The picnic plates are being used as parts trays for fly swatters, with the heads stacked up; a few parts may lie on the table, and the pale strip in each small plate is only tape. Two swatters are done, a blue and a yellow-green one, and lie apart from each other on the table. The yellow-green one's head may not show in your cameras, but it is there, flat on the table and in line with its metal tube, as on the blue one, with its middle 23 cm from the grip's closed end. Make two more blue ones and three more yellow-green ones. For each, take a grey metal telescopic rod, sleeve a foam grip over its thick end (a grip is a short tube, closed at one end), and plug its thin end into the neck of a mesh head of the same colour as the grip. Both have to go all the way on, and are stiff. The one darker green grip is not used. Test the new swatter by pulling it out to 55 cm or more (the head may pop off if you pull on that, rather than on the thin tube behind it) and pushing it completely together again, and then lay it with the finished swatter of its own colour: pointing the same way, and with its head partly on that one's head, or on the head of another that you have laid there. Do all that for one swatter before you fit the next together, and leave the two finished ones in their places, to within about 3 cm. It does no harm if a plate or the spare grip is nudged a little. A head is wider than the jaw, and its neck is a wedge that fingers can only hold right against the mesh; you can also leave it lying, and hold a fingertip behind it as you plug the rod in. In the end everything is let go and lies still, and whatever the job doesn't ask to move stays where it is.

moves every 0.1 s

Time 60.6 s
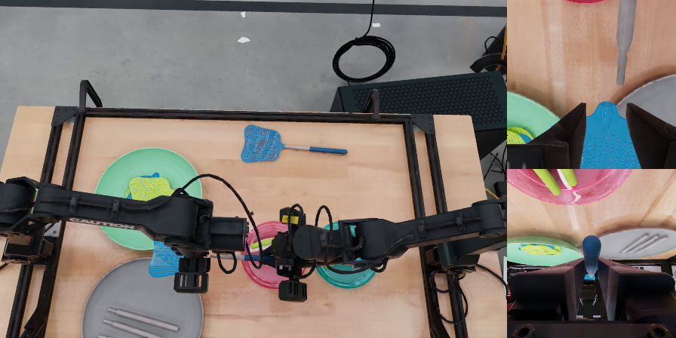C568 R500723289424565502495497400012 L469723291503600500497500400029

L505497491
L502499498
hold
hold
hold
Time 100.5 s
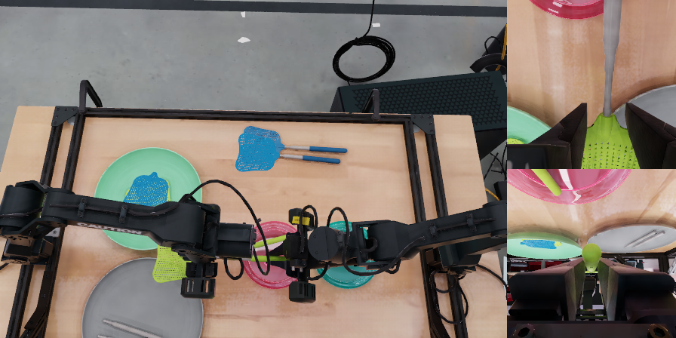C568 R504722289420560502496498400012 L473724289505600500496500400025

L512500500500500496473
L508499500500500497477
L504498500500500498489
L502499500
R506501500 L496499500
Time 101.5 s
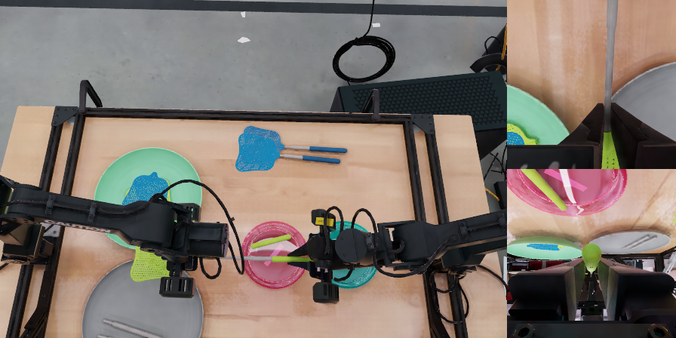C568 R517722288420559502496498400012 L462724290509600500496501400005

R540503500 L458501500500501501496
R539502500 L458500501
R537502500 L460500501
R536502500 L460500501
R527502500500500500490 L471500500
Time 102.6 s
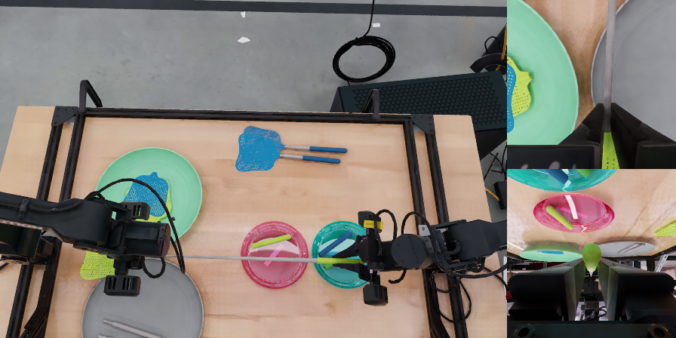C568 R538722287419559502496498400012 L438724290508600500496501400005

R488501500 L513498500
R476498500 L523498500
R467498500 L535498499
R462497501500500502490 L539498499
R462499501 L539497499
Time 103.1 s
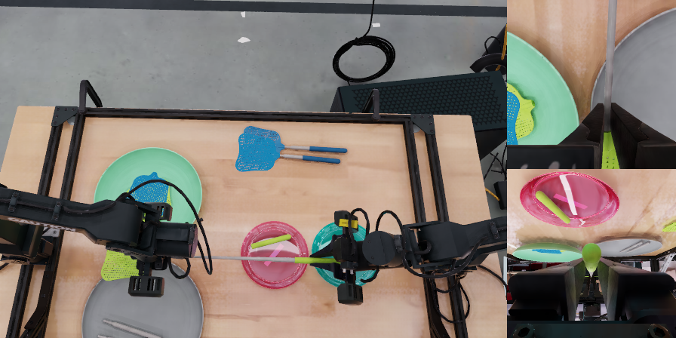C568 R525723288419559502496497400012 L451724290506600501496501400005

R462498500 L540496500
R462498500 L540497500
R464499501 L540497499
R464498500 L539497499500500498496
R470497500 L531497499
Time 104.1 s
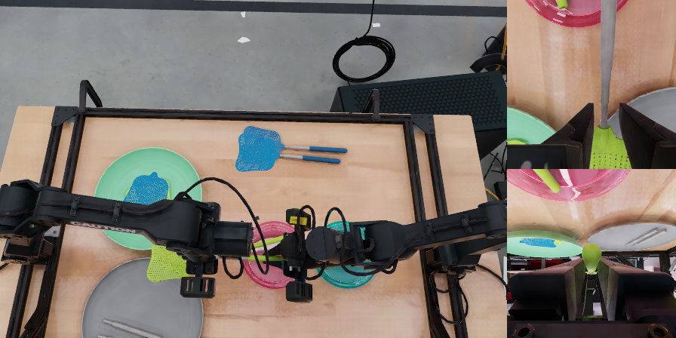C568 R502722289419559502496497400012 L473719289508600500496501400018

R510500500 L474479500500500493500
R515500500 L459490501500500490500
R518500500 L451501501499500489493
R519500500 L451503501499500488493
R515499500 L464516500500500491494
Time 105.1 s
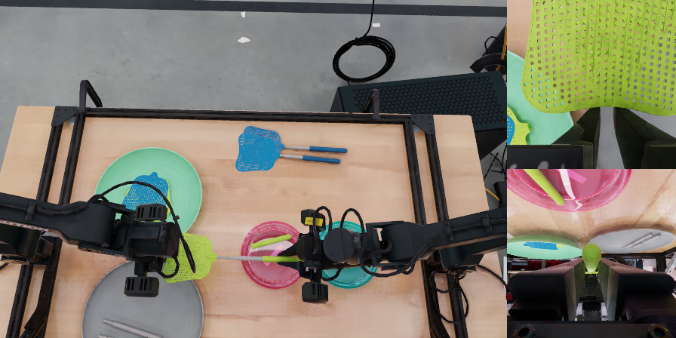C568 R509723288419559502496497400012 L451727290527596500496501400010

R486499500 L514499499
R488497500 L513498499
R490498500 L511498500
R491498500 L510497500
R493498500 L508498500
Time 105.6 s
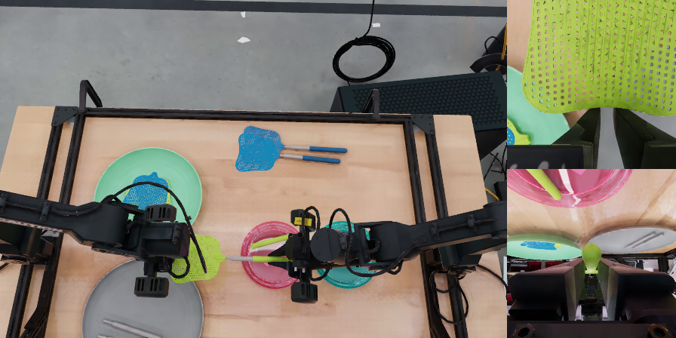C568 R505723288420560502496497400012 L454727290526597500496501400010

R495498500 L507498500
R495495500 L507496500
R496494500 L506496500
R497495500 L506496499
R497495500 L506496500
R497495500 L506495500
R497495500 L506496500
R497495500 L506496500
R497495500 L506496500
R497496500 L506496500
R496495500 L506496500
R496494501 L506496500
R497495500 L506496500
R497495500 L506496499
R498495500 L501496499
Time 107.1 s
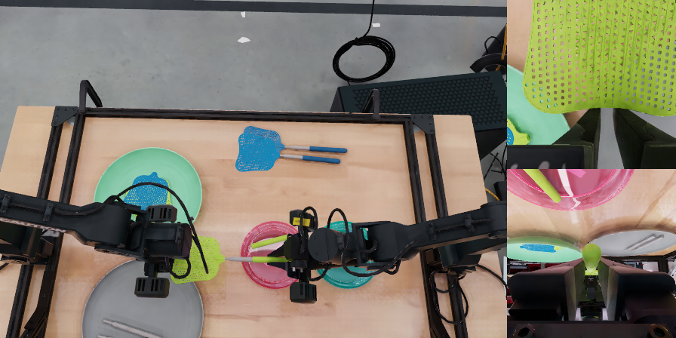C568 R505724288421561502496497400012 L454728290524597500496501400010

R498495500 L497496500
R502499492 L488498492500501495500
R506503483 L479502484500503494500
R513511465 L472507465499507488506
R516516454 L468511451498510483506
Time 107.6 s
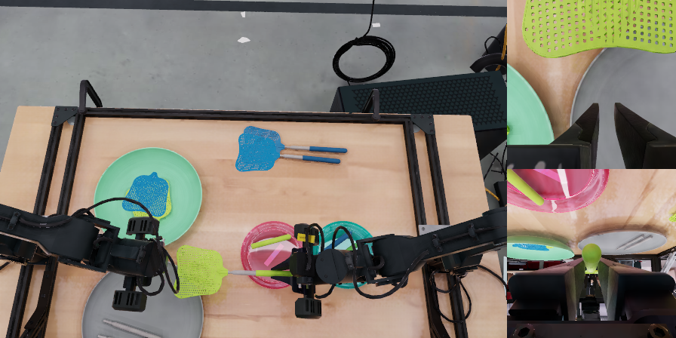C568 R507725279419559502497498400012 L445729281538593497489501401013

R519518447 L464513443497512481505
R520518447499501500490 L463512444496512480500
R522519447 L465515451496511482500
R523519447 L469518459495509484500
R525519449499501500490 L481521476497505491500
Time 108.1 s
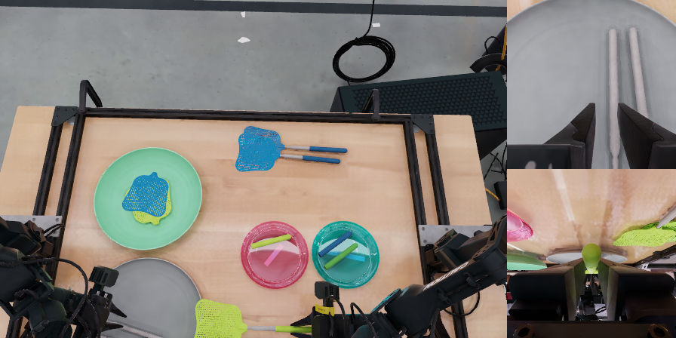C568 R518735252419559502496499400012 L428737258562577483471502404016

R526518449 L492523489498502496500
R522521459 L499516497
R517524468499501500490 L500508498
R508525484 L501501499
R503525494
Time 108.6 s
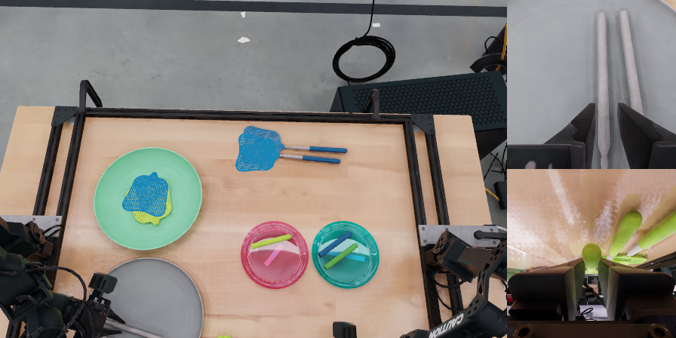C568 R526746237419559503495498400012 L427743256563576481470502405016

R499517500
R500510500
R500504500500500500514
R500502500500500499510
R500501500500499499507
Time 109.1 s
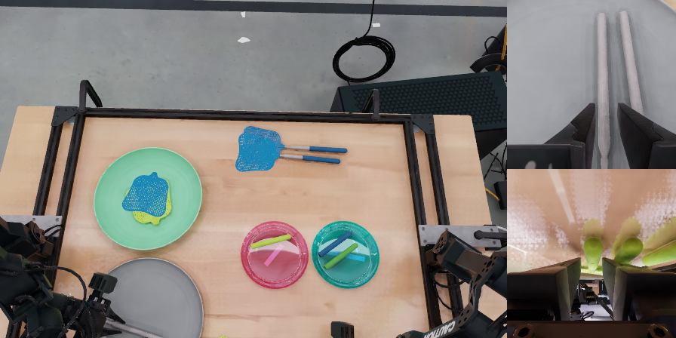C568 R525750237419559504494498400021 L427743256563575481470502405016

hold
hold
hold
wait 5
R501492500
R501483500
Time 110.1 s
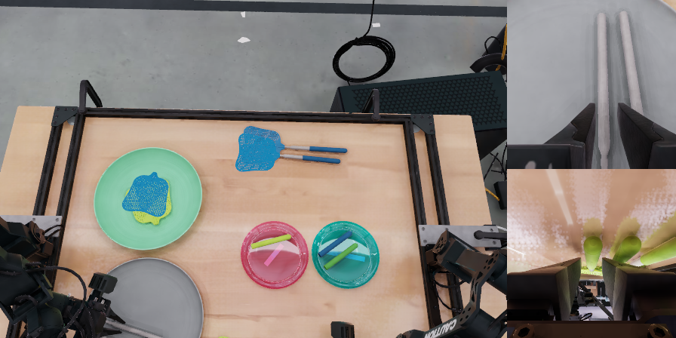C568 R526748237420560502496498400021 L427743256563575481470501405016

R500475512500497500500
R499471525500495501500
R502479546501488501500
R504488562501484500500
R507493570502481500500
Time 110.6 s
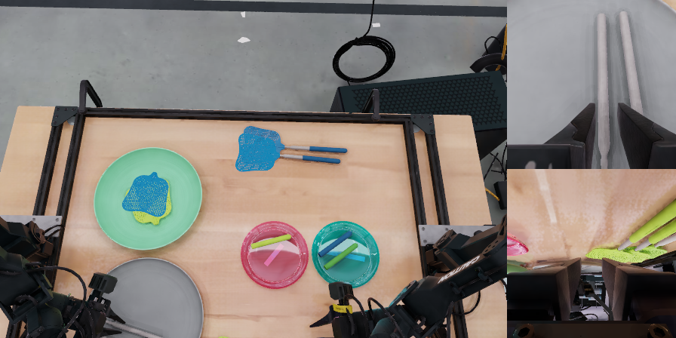C568 R528739257421560489513498401021 L427743256563575481470501405016

R510493569502481500500
R515493569502481500500
R518493570502480500500
R522494567502480500500
R524494564501480501500
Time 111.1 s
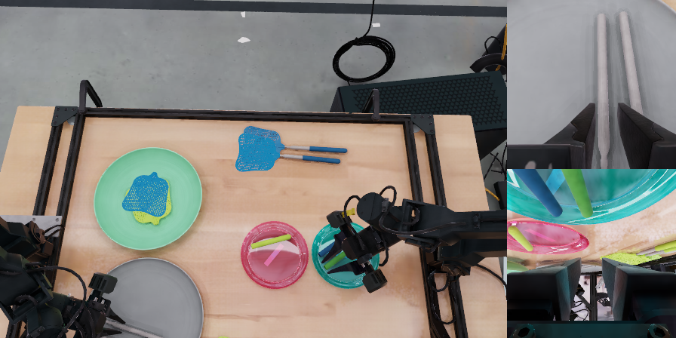C568 R537736289431561463545496411021 L427743256563575481470501405016

R518504548501485501500
R512515532501490501500
R505520515501496499500
R501515506
R500509500
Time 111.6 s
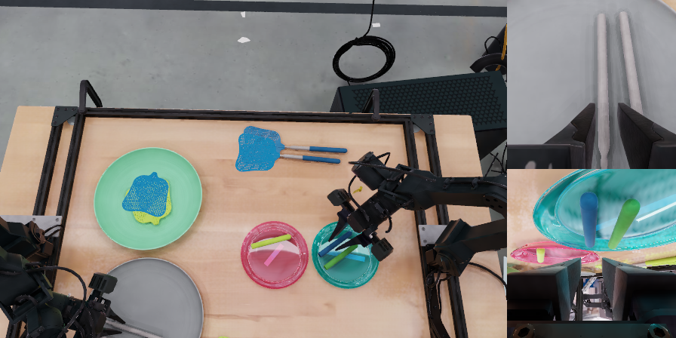C568 R542742300435561454556497417021 L427743256563575481470501405016

R500503501
hold
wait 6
R501505501 L500505500
R502509502 L500509500
R503515501 L500516500
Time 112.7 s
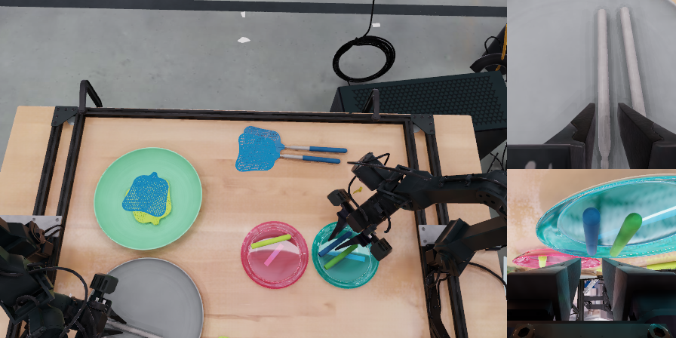C568 R542745300435561455556497417021 L427745256563575481470501405016

R503519501 L500520500
R502515501 L499516500
R500510500 L500509499
R500504499499500500479 L500504500500499500484
R500501499499500500479 L500502500500499500484
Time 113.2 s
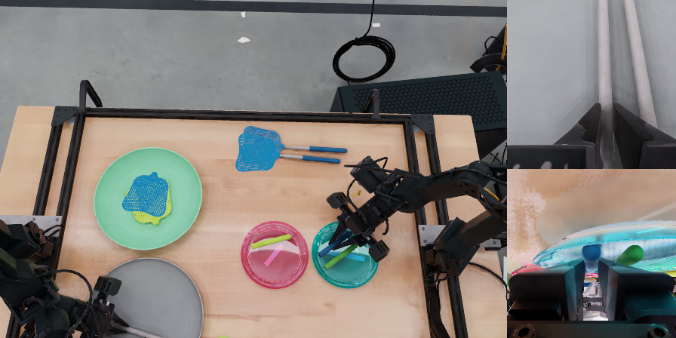C568 R543750301435560454556498417012 L427750255564575481471501404009

R500500500500500500489 L499502501501500500492
R500500500500500500489 L499501501501500500492
R501501500500500500489 L499502501501500501492
L499502501
hold
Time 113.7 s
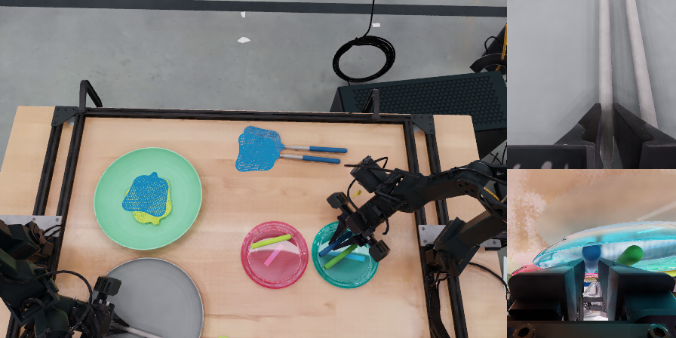C568 R543750301435560454556498417012 L427750255564574482471501404009

hold
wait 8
R500492500 L499494501
R500484500 L499487501
R490471498500504500490 L503474505
R479462497500507501490 L507464509499498499492
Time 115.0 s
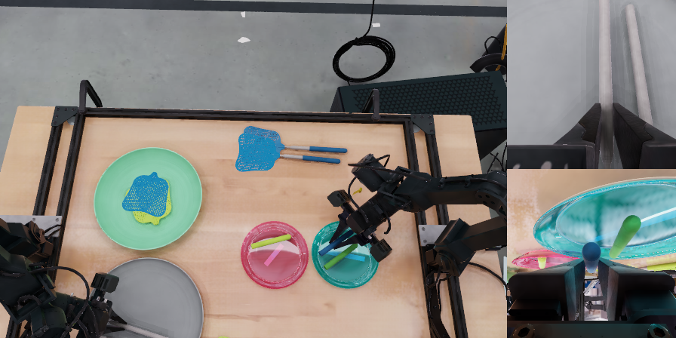C568 R541742300434561456554497416012 L428743257563576482472502404009

R460462492499515501490 L515463525500494499492
R446465488499520502490 L521465537500492499492
R438466485499524502490 L524467546501491499492
R438466485499524502490 L523467547501491500492
R439468483498524501490 L521467549500490500492
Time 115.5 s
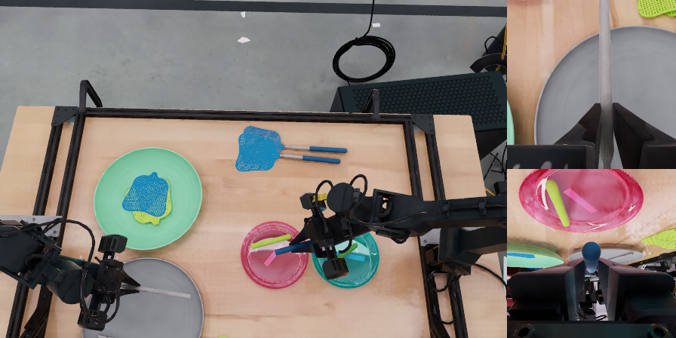C568 R514727295423562482521498402012 L438727277565576492486502401009

R439468482498523502490 L520468549500490499492
R445474484499519501490 L521474538500492499492
R451479487499515501490 L523480528500495499492
R467488494499508501490 L519490513
R479494498 L514497504
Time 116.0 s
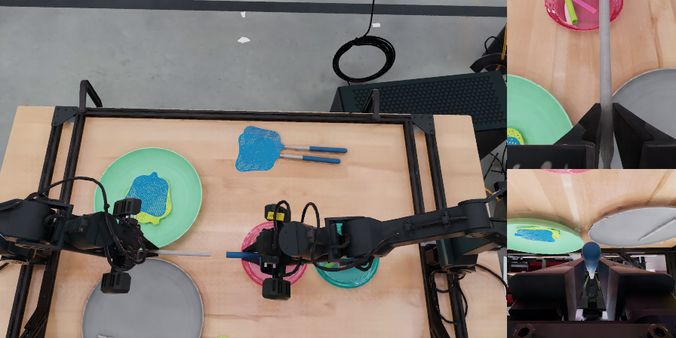C568 R491719290421561503495498400012 L448718291565576498496501400009

R491498500 L507499500
R496497499 L503499501
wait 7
R499499500
R497500500
R495500499
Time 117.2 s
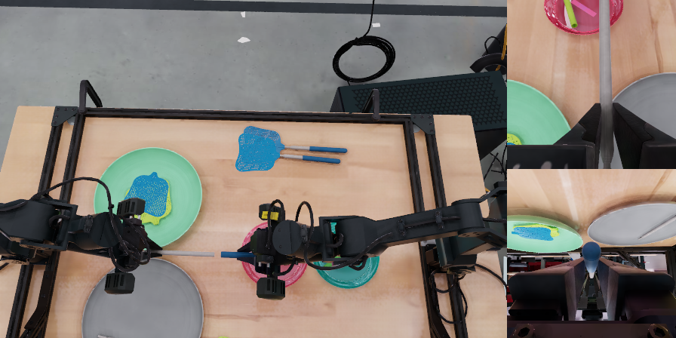C568 R489718290421561502495497400012 L449717291566575498496501400009

R493500500
R492499501
R492499500
R492499501 L502500500
R493500500 L503500500
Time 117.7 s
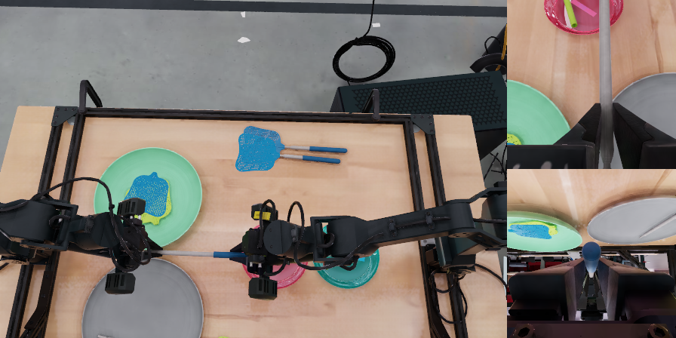C568 R485718290421561502495497400012 L450718291566576498496501400009

R496500501 L504500499
R498500500 L504500500
L503499500
hold
hold
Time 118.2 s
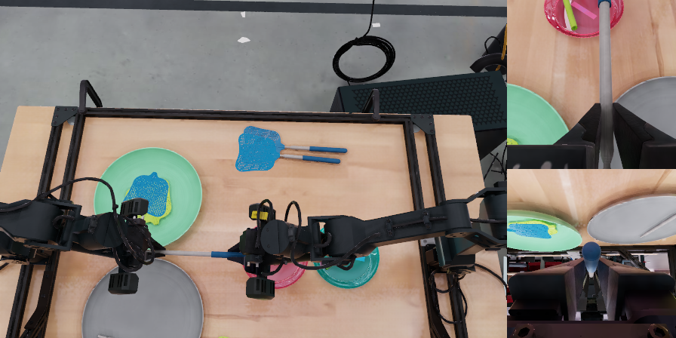C568 R484718290421561502496497400012 L451717291566575498496501400009

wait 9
R498501500501500501490 L502501500500499499492
R495499500500500502490 L505501500500500498492
R492500500500500503490 L508501501500500497492
R491500500500500503490 L510500500500500497492
R493499500 L506500500
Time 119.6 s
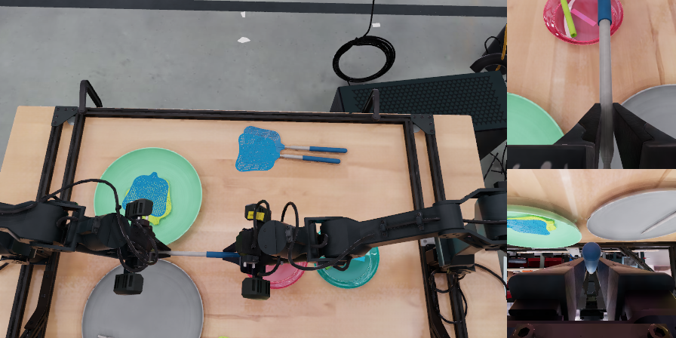C568 R481718290419558502496497400013 L454718290568573498496501400009

R495500500 L505499500
R494499501500500501490 L506499500
R492497500 L508498500
R492497500 L508497500
R494496500 L505498500
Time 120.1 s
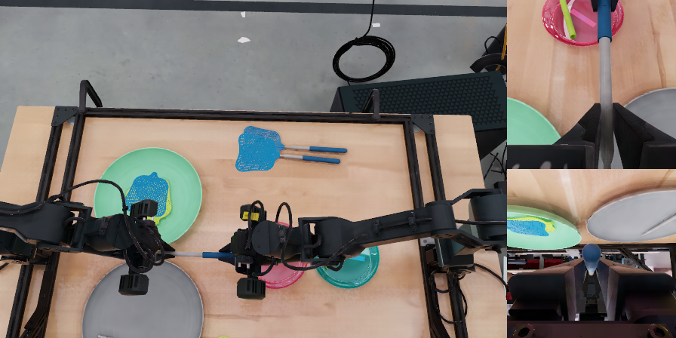C568 R479719290419559502496498400013 L456719290567574498496501400009

R494496500500500502490 L505497500
R493495500 L507496500
R494495500 L507496500
R495496500 L506498500
R494497501 L506497500
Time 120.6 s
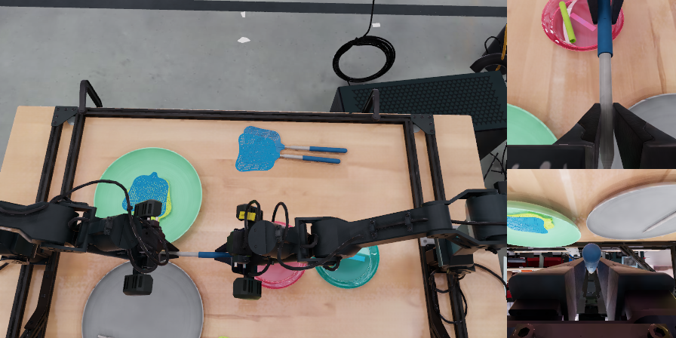C568 R477719290419558502496498400012 L458719290567574498496501400009

R493497500500500502490 L506496500
R493495500 L507496500
R493495500 L507497500
R494496501 L506497500
R493495501 L507496500
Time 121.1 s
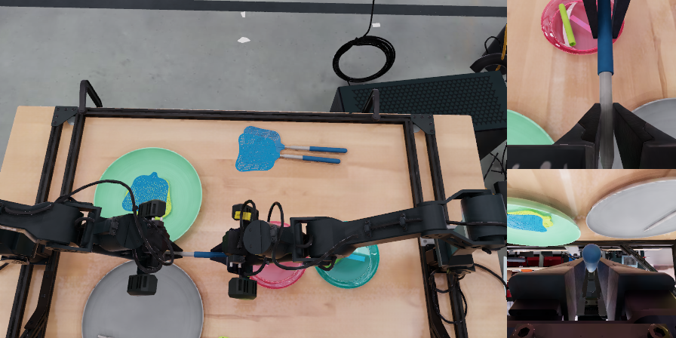C568 R475719290418558502496498400012 L460718290567574498496501400009

R493496500 L507497500
R494496500500500503490 L507496501
R494495500 L506496500
R495496500 L505497500
R496496500 L503498500
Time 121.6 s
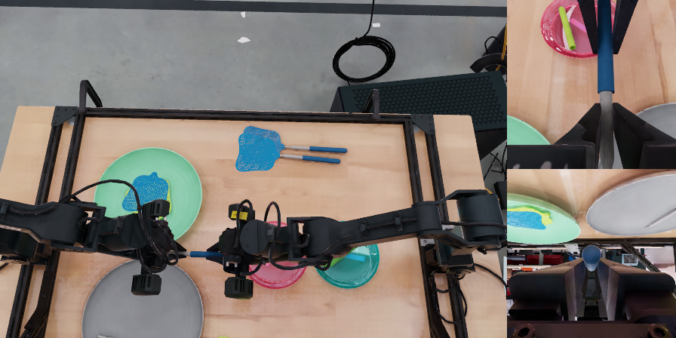C568 R473719290418557502496498400013 L462718290567575498496501400009

R497496500 L503497500
R498496500 L503496500
R498496500 L503497500
R498496500 L503497500
R497495500 L503496500
R497495500 L503496500
R498496500 L503496500
R499496500 L502496500
R499496500 L501497500
R500496500 L501497500500500498516
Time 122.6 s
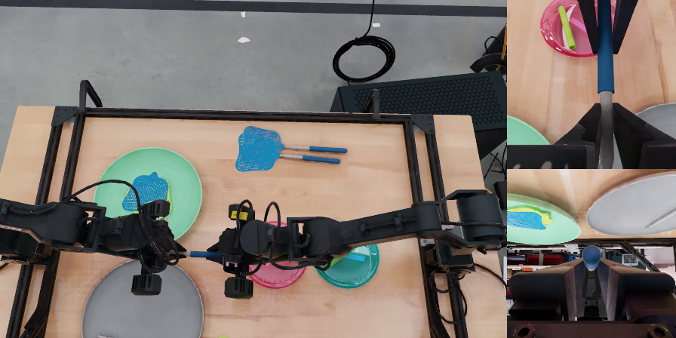C568 R473718290417556502496498400012 L462718290567574498496501400010

R501497500 L500497500500500498516
R500497499 L497492500500500498513
R500501500 L491492500
R506502500 L484490511500493504508
R513504500 L480491521500486508508
